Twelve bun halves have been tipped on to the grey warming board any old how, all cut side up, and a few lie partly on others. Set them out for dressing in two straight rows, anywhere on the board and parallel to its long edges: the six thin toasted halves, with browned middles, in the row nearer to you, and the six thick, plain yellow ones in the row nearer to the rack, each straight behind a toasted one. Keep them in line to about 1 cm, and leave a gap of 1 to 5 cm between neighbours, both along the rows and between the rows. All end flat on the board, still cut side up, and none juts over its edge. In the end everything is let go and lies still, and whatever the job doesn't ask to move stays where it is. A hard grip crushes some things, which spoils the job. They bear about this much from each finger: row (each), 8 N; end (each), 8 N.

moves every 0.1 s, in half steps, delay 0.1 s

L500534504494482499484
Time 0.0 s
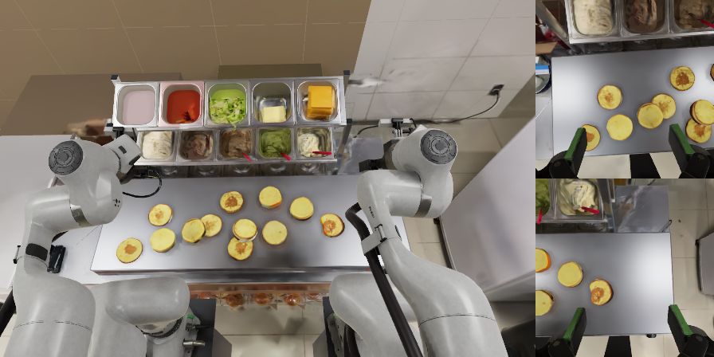C557 R580700386501589546600498502085e567656237 L402702385500589546600500499085e418655237

L499568510488464499484
L495622522482440500487
L497648528478422495500
L499664528477418491500
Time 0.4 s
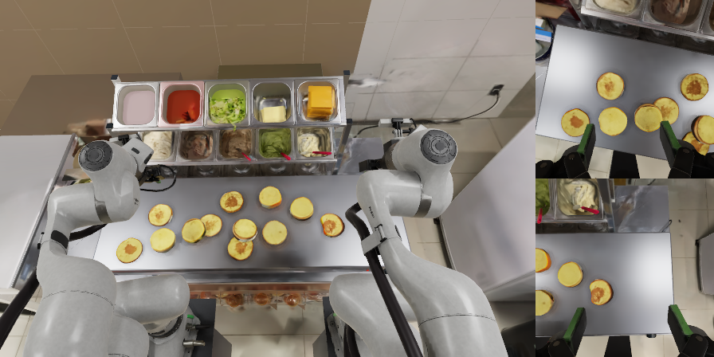C557 R580700386501589546600498502085e567656237 L402720387489593534595499533069e425648247

L500658532479420487500
L498654532482418484500
L500658532482418482500
L500658532487420478500
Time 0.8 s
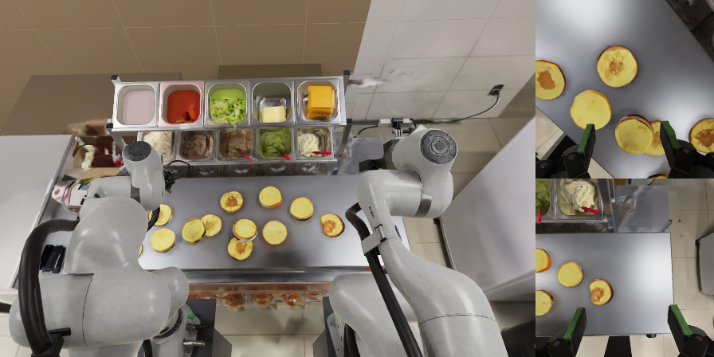C557 R580700386501589546600498502085e567656237 L401754391486598510557500582069e428633283

L500658532491420477500
L499624526496438483500
L501592522499456488500
L501536512500478496500
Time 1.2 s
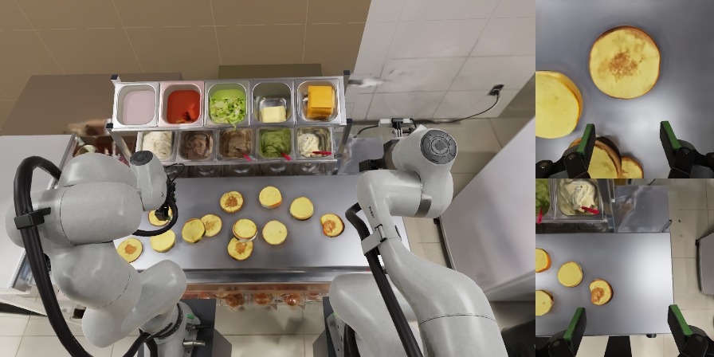C557 R580700386501589546600498502085e567656237 L402784396499600500508500600069e411632318

L500510502
L498494502
hold
hold
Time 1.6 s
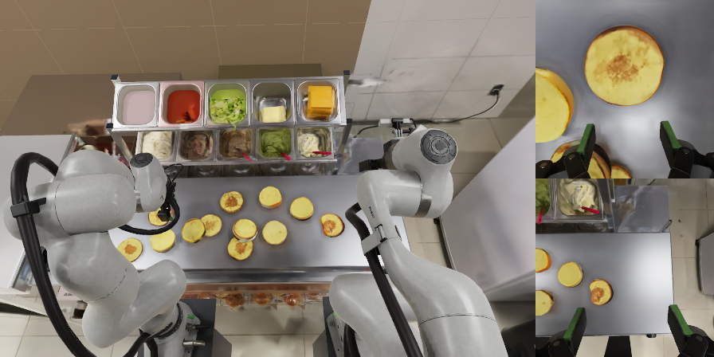C557 R580700386501589546600498502085e567656237 L401787397500600500503500600069e406634323

hold
L496530500
L490558499500496500500
L492564501
L496544503
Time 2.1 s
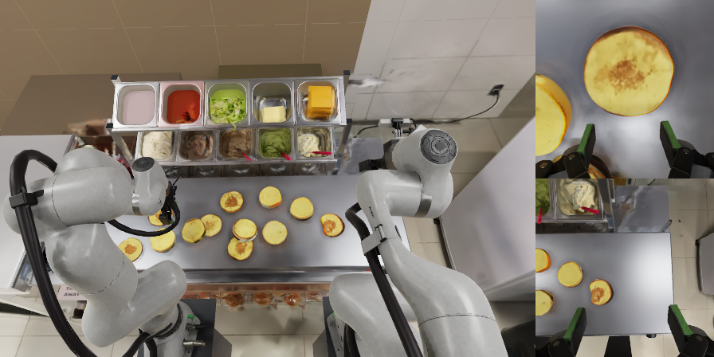C557 R580700386501589546600498502085e567656237 L401794396501600499501501600069e402636328

L483512506
L469502504
L442500497500490500500
L431502490500480500500
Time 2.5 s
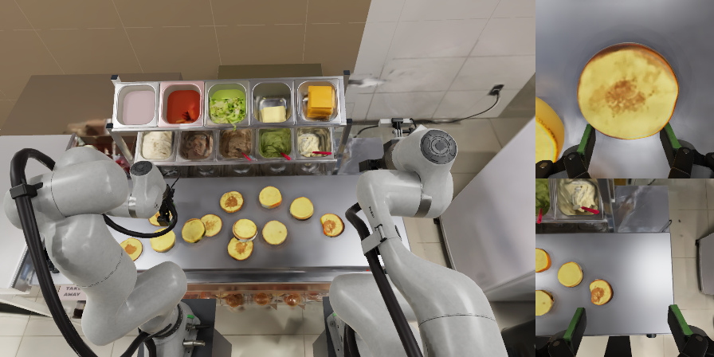C557 R580700386501589546600498502085e567656237 L396798397500600500499500600069e398639332

L419500484500478500500
L413500483500478500500
L410500481500480498500
L412500479500484498500
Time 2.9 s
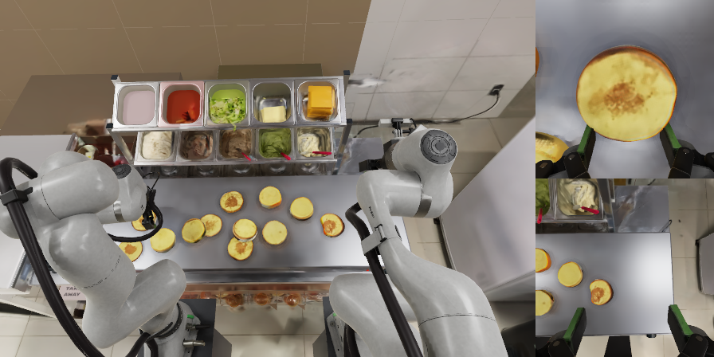C557 R580700386501589546600498502085e567656237 L379798394500600500482500598069e394639330

L426502479500488498500
L438502478500490500500
L458502485
L469500488500498500500
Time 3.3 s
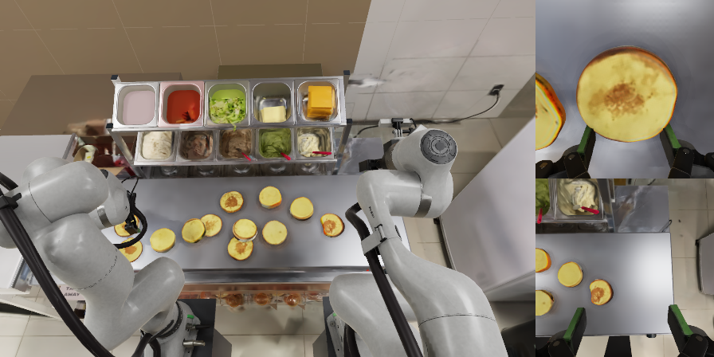C557 R580700386501589546600498502085e567656237 L364798389500600500473500596069e389640328

L486500496
L494500499
L500500502
hold
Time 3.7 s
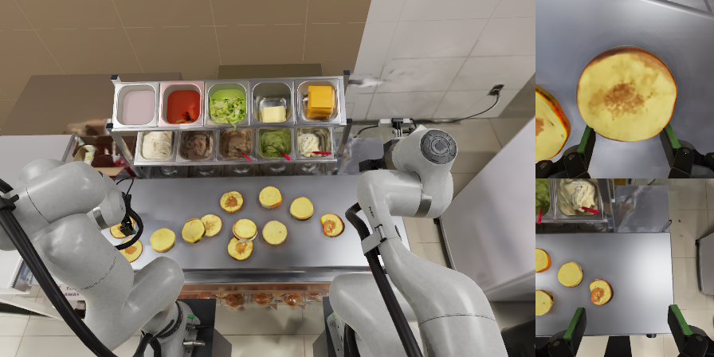C557 R580700386501589546600498502085e567656237 L361798388500600500473500596069e389640328

L496500500
L492500499
L500446498
L512390497
L537408480500516498500
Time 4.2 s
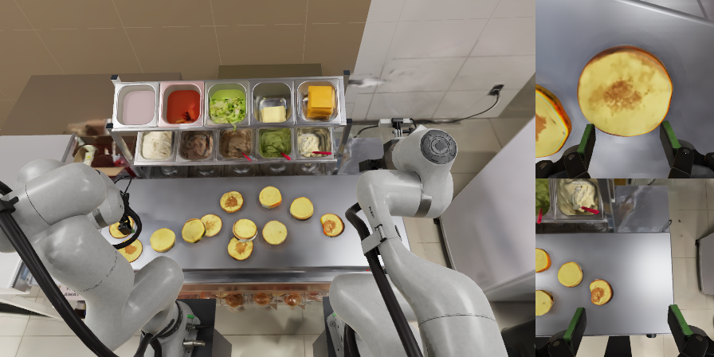C557 R580700386501589546600498502085e567656237 L360792388501600500473500596069e391638325

L553472464501534494500
L575528447502554486500
L588514438502572484500
L603496430500576484500
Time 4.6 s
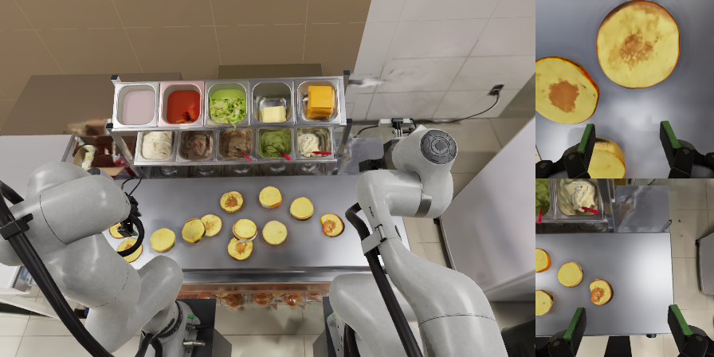C557 R580700386501589546600498502085e567656237 L373786380506600499505501600069e404632315

L603498430498576486500
L599502431494576485500
L597498431492576487500
L577500445493558491500
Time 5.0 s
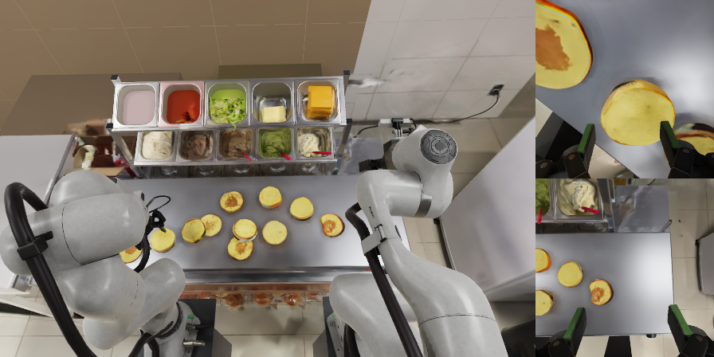C557 R580700386501589546600498502085e567656237 L395786365514598488560501580069e416630308

L555508460497542496500
L522510483498522498500
L504504497
hold
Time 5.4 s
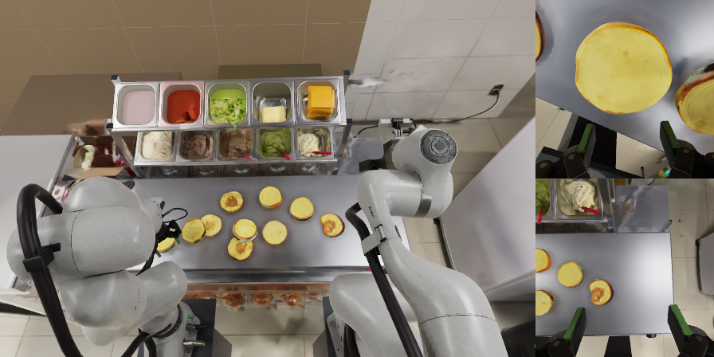C557 R580700386501589546600498502085e567656237 L405787358514597482578501562069e420630304

hold
hold
L498524496
L499548494
L498552498
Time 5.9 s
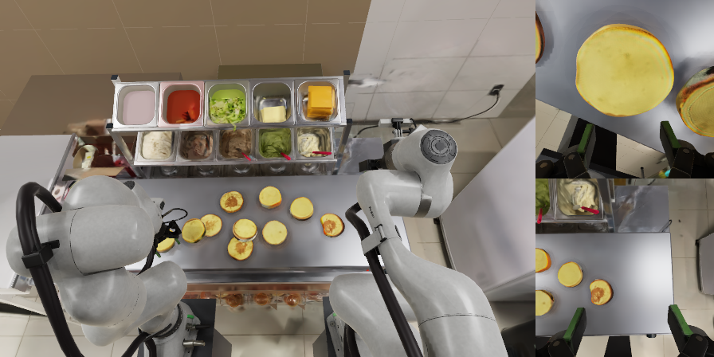C557 R580700386501589546600498502085e567656237 L404789358514597482578501562069e418630306

L500536502
L488510519
L478502530
L463500558505496505500
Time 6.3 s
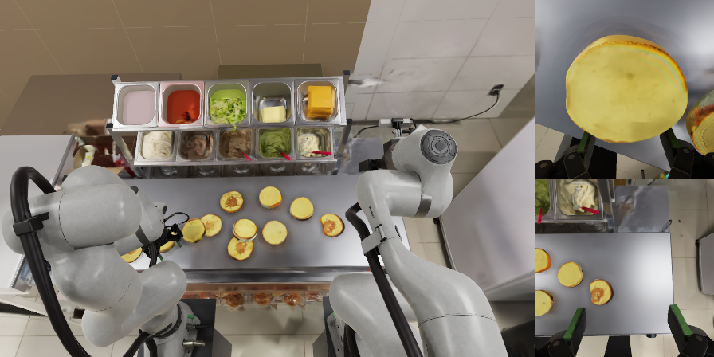C557 R580700386501589546600498502085e567656237 L403795359514597482579500562069e411632316

L457502573509494507500
L451504587511492509500
L449504589509490509500
L446502594507486507500
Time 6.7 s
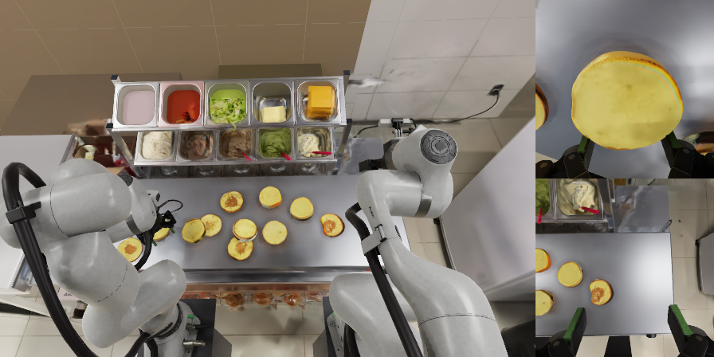C557 R580700386501589546600498502085e567656237 L394796375509599489575500566069e404634322

L449502592507484507500
L445502590505482505500
L443502588503480504500
L432502578502478504500
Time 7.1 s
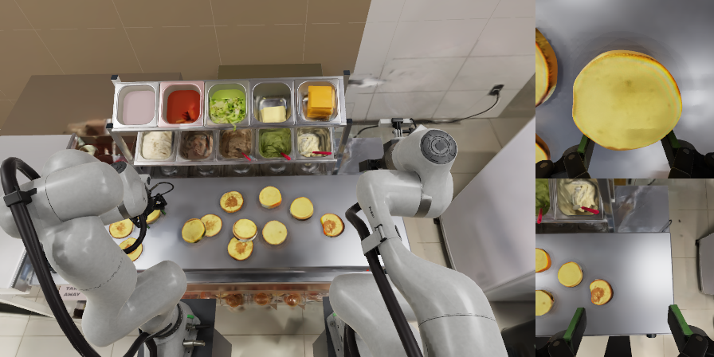C557 R580700386501589546600498502085e567656237 L382796394506600495566499575069e397639330

L423502571500476504500
L421502553500480502500
L427500539500484502500
L449500524500488500500
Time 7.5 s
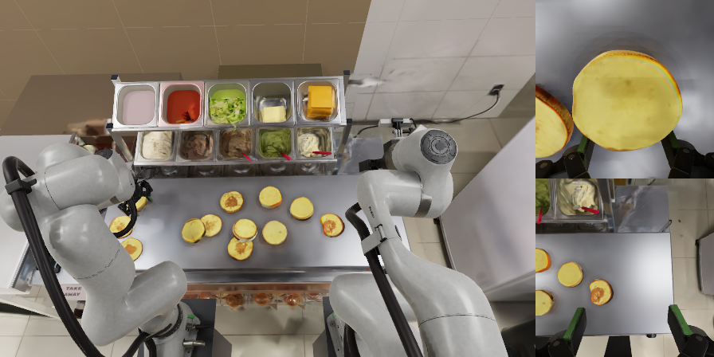C557 R580700386501589546600498502085e567656237 L366796407504600497554500584069e391644337

L464500518500492500500
L484500512
L495500505
L504498500
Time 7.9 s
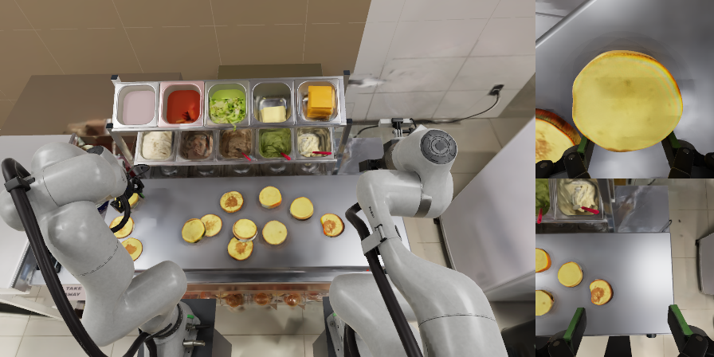C557 R580700386501589546600498502085e567656237 L359796410504600497549501587069e389645338

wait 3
L509448493
L516400488
L537414474500502500500
L555472464498504498500
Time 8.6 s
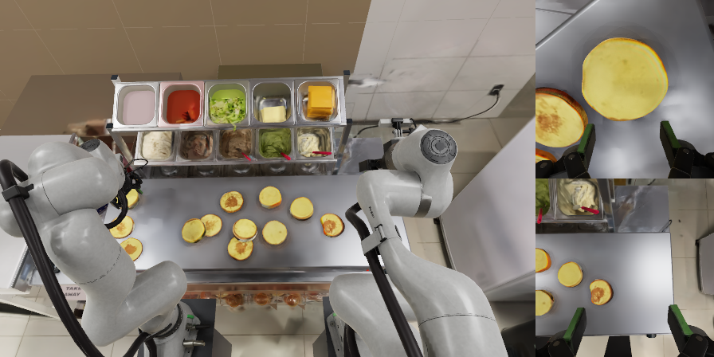C557 R580700386501589546600498502085e567656237 L362784409504600497550501587069e394640332

L589520450498508496500
L608506443498508496500
L621490432498508496500
L617494432500508496500
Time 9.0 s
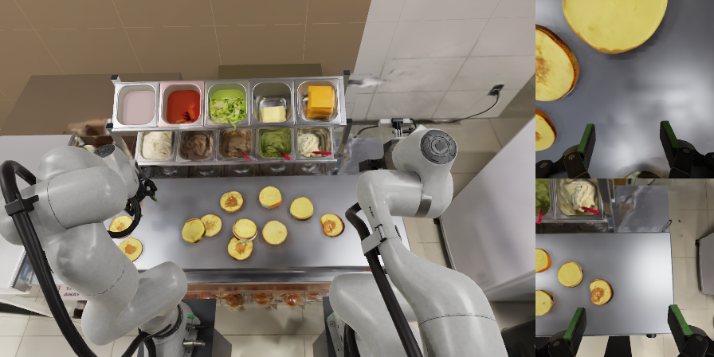C557 R580700386501589546600498502085e567656237 L381783398507600494555501584069e403635324

L613502435500508496500
L615500435498508498500
L617496436498508498500
L619496436498508496500
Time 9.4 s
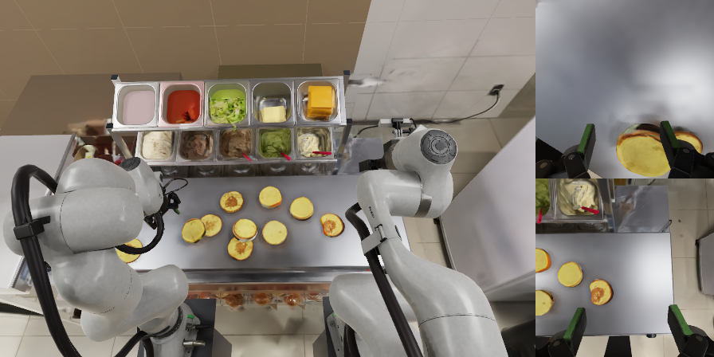C557 R580700386501589546600498502085e567656237 L406783383509599492560501580069e414631313

L617498434498508496500
L617498434498508496500
L593498449498506498500
L569498462498504498500
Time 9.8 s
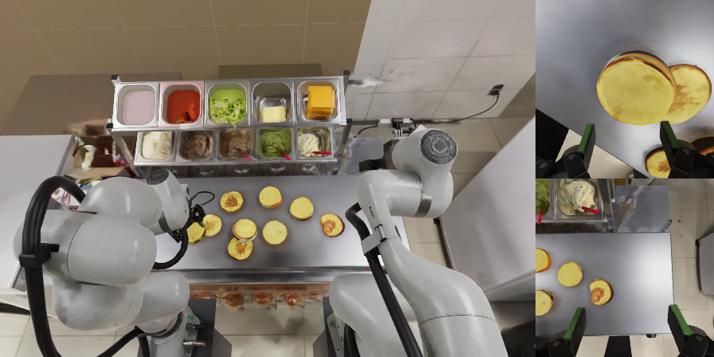C557 R580700386501589546600498502085e567656237 L430783370511599490565500576069e422630301

L528500485
L509500495
hold
hold
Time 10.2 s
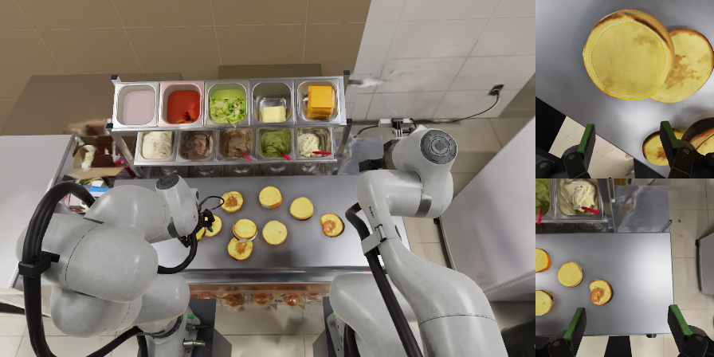C557 R580700386501589546600498502085e567656237 L436783366512599489566500575069e424630299

hold
L500528504
L499558506
L499564506
L499544508
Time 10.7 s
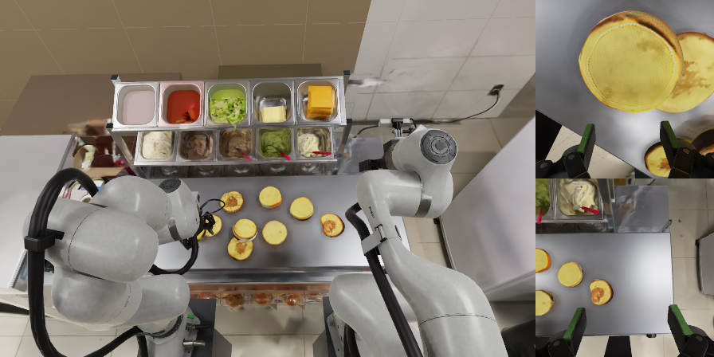C557 R580700386501589546600498502085e567656237 L436790366512599489566501575069e422630307

L490512515
L477504521
L455502539502502502500
L444502546502504504500
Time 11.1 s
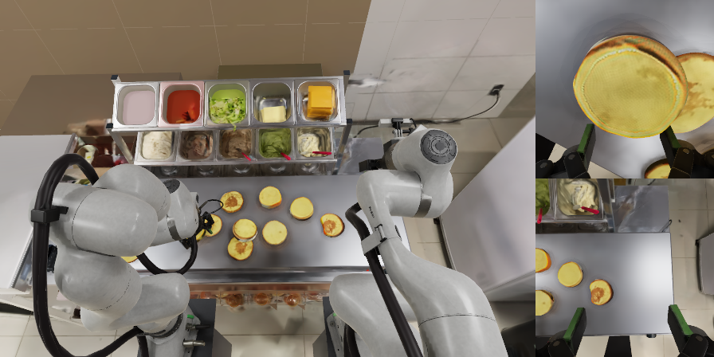C557 R580700386501589546600498502085e567656237 L432793370511599490566500575069e419632317

L433502556503502504500
L430502562503500504500
L428506566503500504500
L430510564503502504500
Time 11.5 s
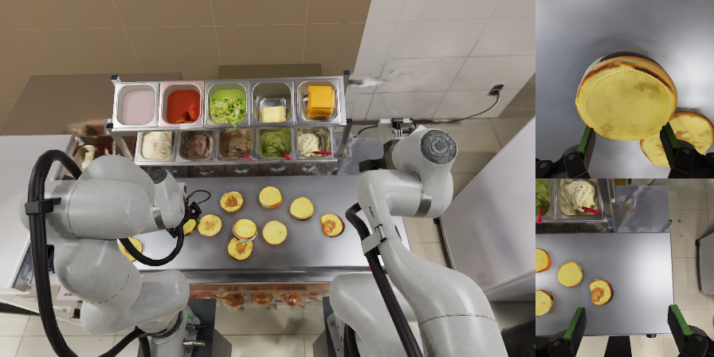C557 R580700386501589546600498502085e567656237 L418793382508599493567500574069e413633323

L430514564503500504500
L430516566502500504500
L430512566
L432506566502500502500
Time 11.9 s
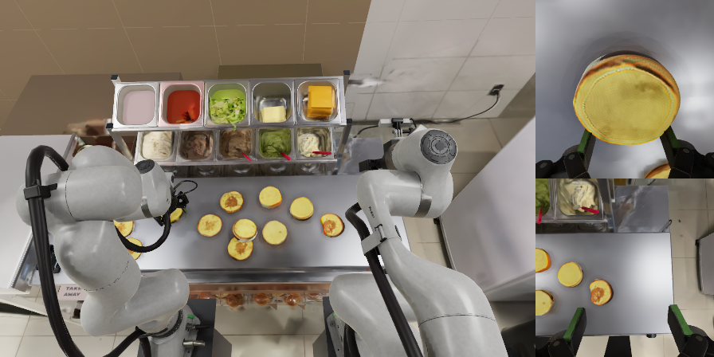C557 R580700386501589546600498502085e567656237 L403796395505600495567500574069e407637331

L439502557
L448504546
L464504534
L472502529
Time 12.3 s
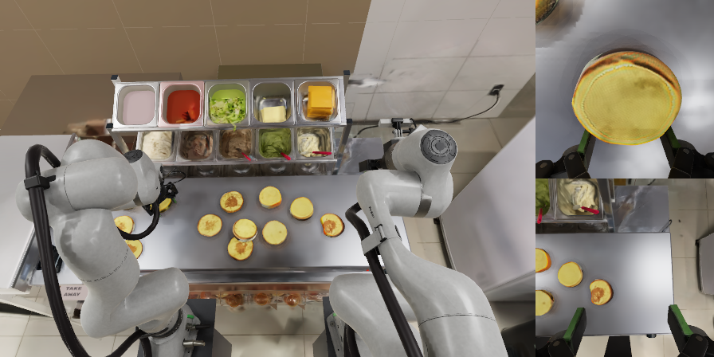C557 R580700386501589546600498502085e567656237 L391796406504600497567500574069e402641337

L488502513
L496502503
hold
hold
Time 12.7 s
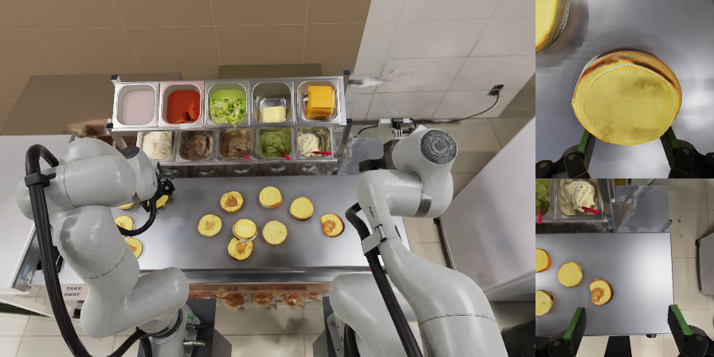C557 R580700386501589546600498502085e567656237 L389796408504600496567500574069e401641337

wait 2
L505452493
L512402485
L540418487500494502500
L561476493500486500500
L600528506500476500500
